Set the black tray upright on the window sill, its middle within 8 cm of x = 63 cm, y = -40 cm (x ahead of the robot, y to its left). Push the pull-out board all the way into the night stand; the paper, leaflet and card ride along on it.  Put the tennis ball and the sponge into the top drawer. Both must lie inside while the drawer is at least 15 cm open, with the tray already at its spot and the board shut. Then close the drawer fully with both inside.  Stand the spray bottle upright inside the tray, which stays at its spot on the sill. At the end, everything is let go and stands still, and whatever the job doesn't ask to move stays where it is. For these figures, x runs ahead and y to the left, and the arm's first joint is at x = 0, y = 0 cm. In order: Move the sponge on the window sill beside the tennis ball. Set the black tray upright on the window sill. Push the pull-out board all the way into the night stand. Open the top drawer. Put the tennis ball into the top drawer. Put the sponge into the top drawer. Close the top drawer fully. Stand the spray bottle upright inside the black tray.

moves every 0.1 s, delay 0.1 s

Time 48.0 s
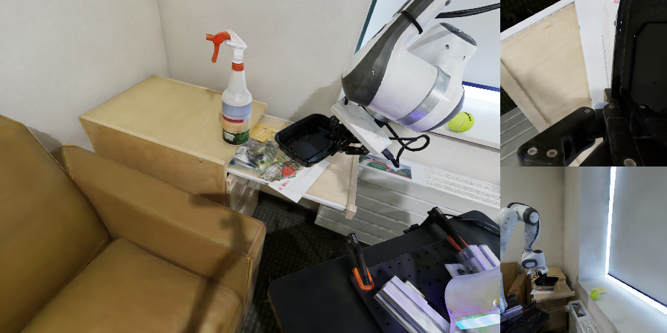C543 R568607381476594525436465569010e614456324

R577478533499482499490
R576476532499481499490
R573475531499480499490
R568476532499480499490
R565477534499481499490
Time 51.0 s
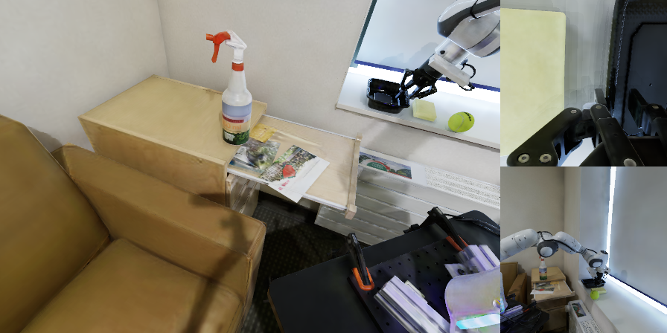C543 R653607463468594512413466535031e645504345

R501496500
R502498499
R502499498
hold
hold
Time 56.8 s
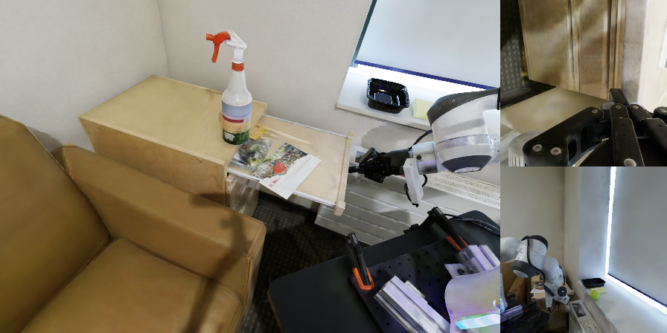C543 R591636393422556530449417521000e680515309

R453498519506499513500
R450497520507499514514
R448497521508498515500
R453496519508498514500
R450494521508498515492
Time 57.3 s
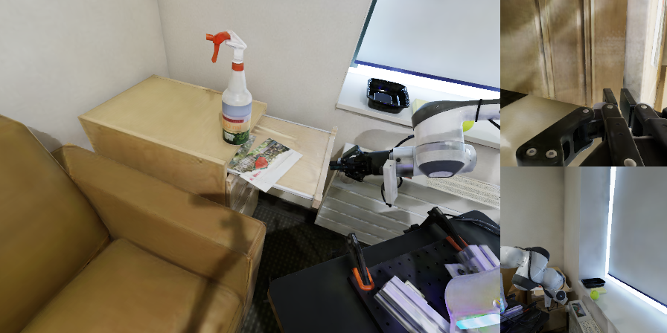C543 R577636398416543533461410518013e679530310

R448493522508498516491e483543514
R454494520508498514494e483534517
R452495521508499514500
R449495522508499515500
R454495520507499514500e475518532
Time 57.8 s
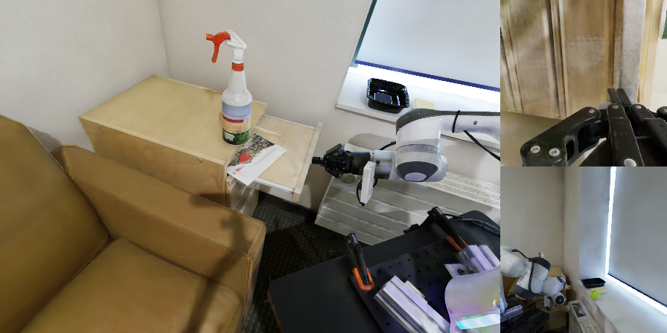C543 R563636403410527535475404512004e675544313

R451494522507499514495
R449494523508499514514
R456493521507499512500
R454494522507499511500
R452494523507499510494e458497547
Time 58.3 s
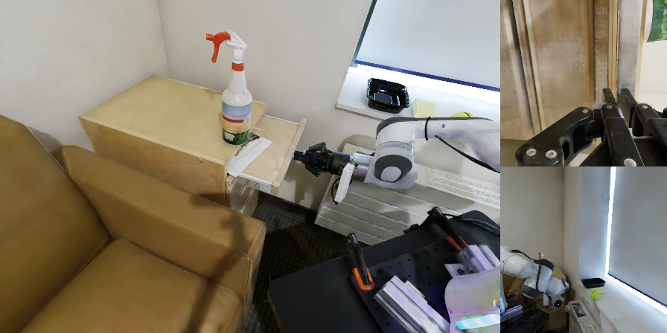C543 R548636408407511536491401507016e666548324

R463494519506500508489e464493540
R462495519505500505493
R462497519505500503500
R461495519504500502500e463494532
R459495520504500502500e461493532
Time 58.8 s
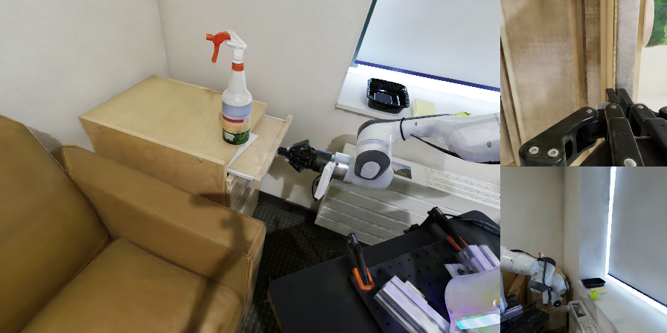C543 R535635413407502536499400503007e655549335

R461495520503500501500
R463495518503500500500
R468494517
R472494516e466485525
R478494513e469482523
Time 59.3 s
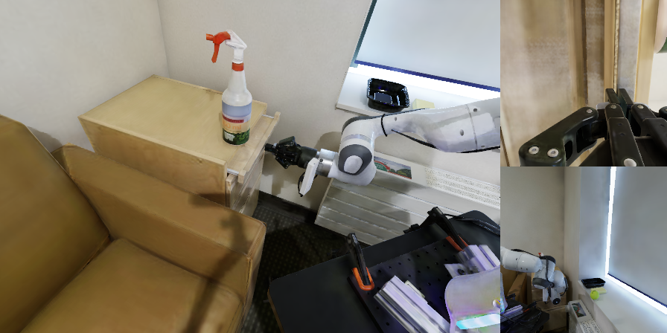C543 R524636418406502535500400503007e645549342

R480493512503500501500
R483493511503499499500
R486492510503499499500e473476520
R487492509503499499500e473474520
R487491509503499499500
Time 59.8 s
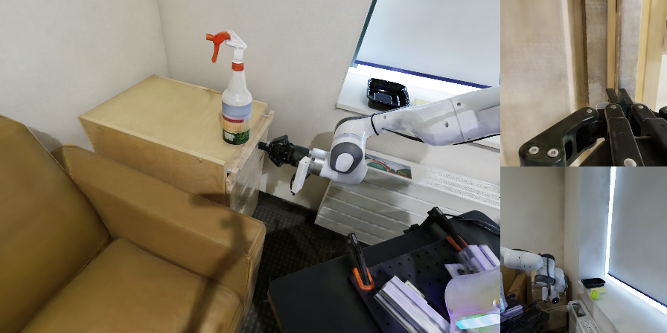C543 R519636420407500537501400503007e639547346

R486491509503499498500
R485490509503499499500e471475518
R487490508503499499500e475478515
R489491507504499499500
R491490506504499498500
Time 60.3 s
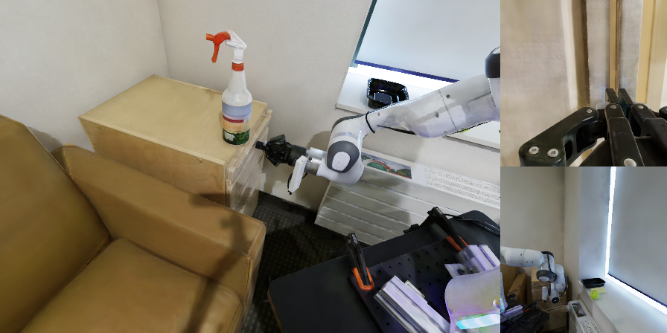C543 R517636421407500536501400503007e633543350

R493490506503499499500
R494490505
R494490505
R494492504
R494493503
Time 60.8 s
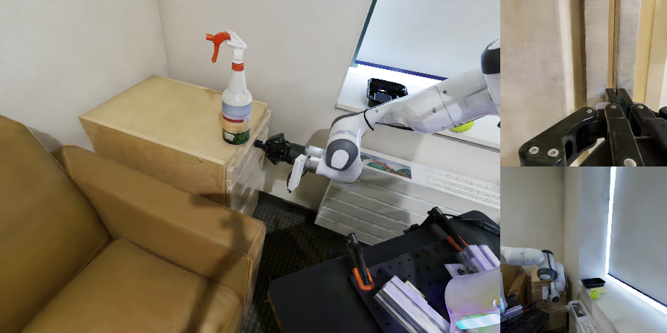C543 R516635422407500536500400502007e631541351

R496496501
R496496501
R496496501
R496496501
R496496501
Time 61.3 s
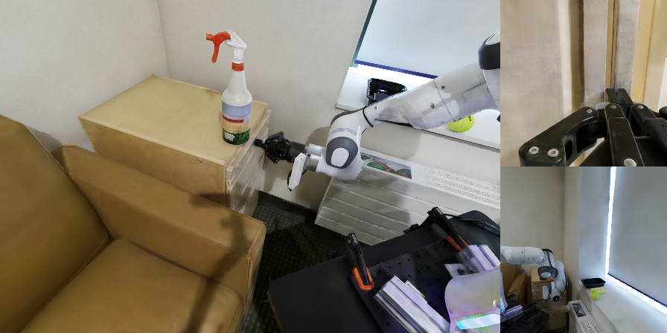C543 R516635422406501535499400501007e629539352

R496496501
R496496501
R496496501
R496496501
R496496501
R501498499
R505500498
R506501497
R509503496500501501532e495492503
R511506495500501501532e494491504
R513509493499500500528
R510511493499499498540
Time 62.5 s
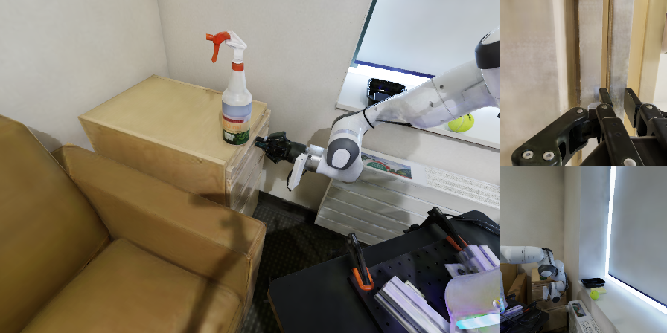C543 R517634422407499536501400500025e628538353

R509512495499500499534
R506511496498500499525e492497503
R504511496498501500515e490497503
R503510495498500499506
R503509495
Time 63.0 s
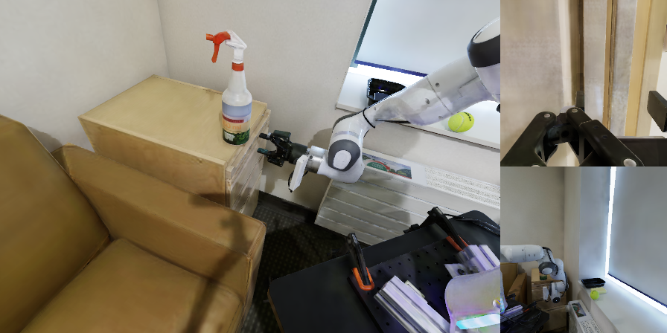C543 R517635422407498536501400499064e625536354

R505509495
R508509495
R509510494
R508509494
R505506495
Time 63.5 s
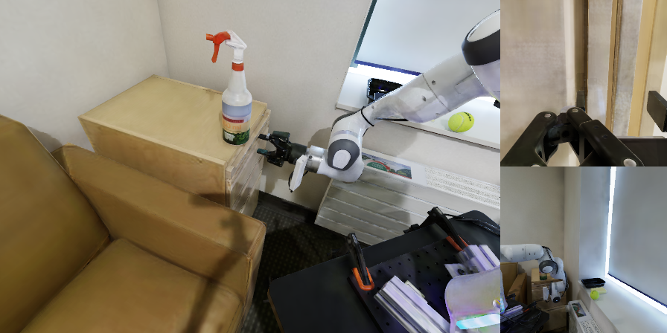C543 R518636422406500535499400499063e623534355

R501502496
R500500497
R500500498
hold
hold
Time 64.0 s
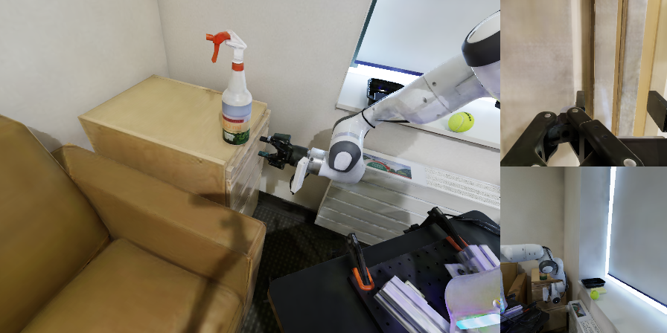C543 R518638421406501535499400501063e623535355

hold
hold
hold
hold
hold
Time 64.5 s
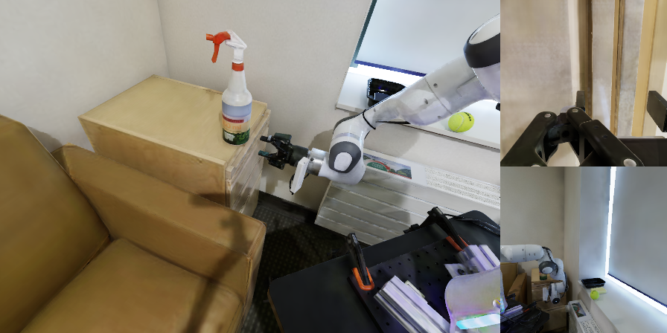C543 R519637421407500536501400501063e624535355

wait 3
R497501502
R495502503
R491502504
R488504505e482500504
R486505507e477499505
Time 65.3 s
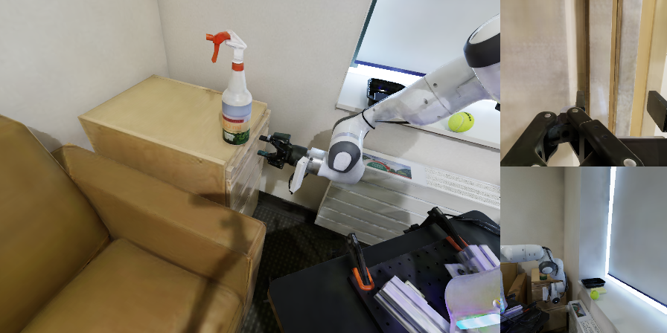C543 R517636421407499535501400501063e624535355

R484505509
R484503510
R485501510
R488501510
R491500510e476494505
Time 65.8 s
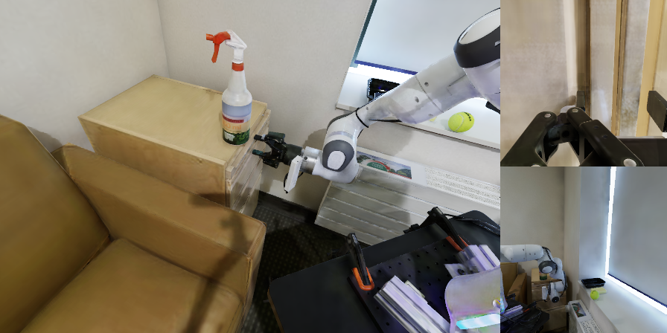C543 R513637421406500535501400501063e620535355

R493501509e476493505
R494500507
R495498506
R497497506
R498493506
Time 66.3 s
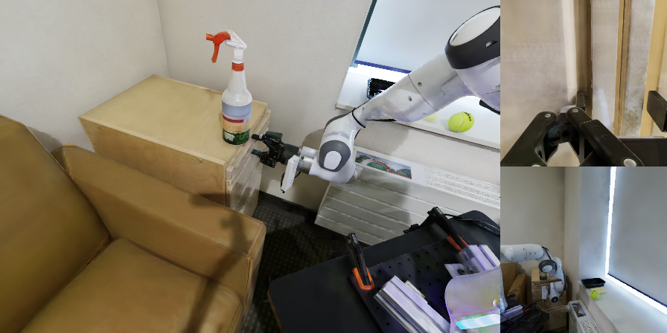C543 R511637422407499536502400501063e616535356

R499490506e484481505
R499486505e484477505
R498484503
R498485501
R498487501
